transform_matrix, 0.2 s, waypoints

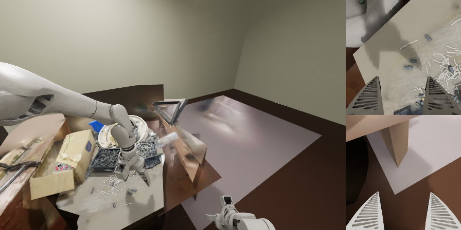R 432 -216 -153, 50 2 -87, 1 -100 -2, 119. L 497 209 48, 2 -3 -100, 23 97 -3, 119. Base. Camera 41 23 698, 87 1 -49, 1 -100 0
right matrix: 0.868 0.008 0.497 0.432 -0.003 -1.000 0.022 -0.216 0.497 -0.021 -0.868 -0.153; gripper: 0.119
left matrix: -0.973 0.229 0.024 0.497 0.228 0.973 -0.032 0.209 -0.031 -0.026 -0.999 0.048; gripper: 0.119
base: 0.000 0.000 0.000

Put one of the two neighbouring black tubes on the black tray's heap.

right matrix: 0.868 0.008 0.497 0.432 -0.003 -1.000 0.022 -0.216 0.497 -0.021 -0.867 -0.153
left matrix: -0.960 0.279 0.000 0.489 0.279 0.960 -0.003 0.221 -0.001 -0.003 -1.000 0.048
base: -0.001 0.000 0.001
